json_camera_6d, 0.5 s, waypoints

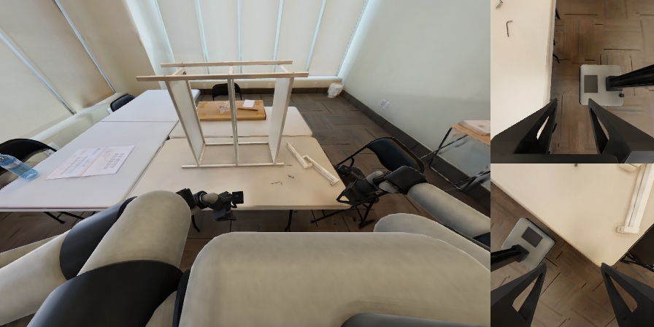R 444 138 616, -20 49 85, 77 -46 45, 89. L -48 211 588, 57 57 59, 2 72 -70, 52. Base. Camera 677, 0 -70 -71
{"right": {"position": [0.444, 0.138, 0.616], "rotation": [-0.605, -0.745, 0.281, 0.770, -0.457, 0.446], "gripper": 0.089}, "left": {"position": [-0.048, 0.211, 0.588], "rotation": [0.821, -0.409, -0.398, 0.018, 0.715, -0.699], "gripper": 0.052}, "base": [0.000, 0.000, 0.000]}

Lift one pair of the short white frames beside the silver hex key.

{"right": {"position": [0.444, 0.138, 0.616], "rotation": [-0.605, -0.745, 0.281, 0.770, -0.456, 0.446], "gripper": 0.089}, "left": {"position": [-0.047, 0.211, 0.588], "rotation": [0.821, -0.408, -0.399, 0.018, 0.717, -0.697], "gripper": 0.051}, "base": [0.024, -0.006, 0.001]}
